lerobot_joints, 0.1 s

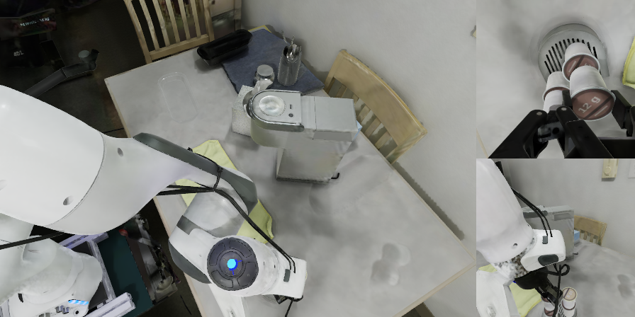R joints -33 5 4 -147 37 166 -64, 434 -257 136, 30 -1 -95, 3 100 0, 45. Camera 291 -336 888, 27 44 -86, 86 -51 0
{"j1.pos": -32.9, "j2.pos": 4.7, "j3.pos": 3.8, "j4.pos": -147.1, "j5.pos": 37.3, "j6.pos": 165.7, "j7.pos": -63.7, "grip.pos": 51}

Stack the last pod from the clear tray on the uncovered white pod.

{"j1.pos": -33.0, "j2.pos": 5.8, "j3.pos": 4.1, "j4.pos": -146.8, "j5.pos": 38.9, "j6.pos": 166.5, "j7.pos": -65.3, "grip.pos": 6}
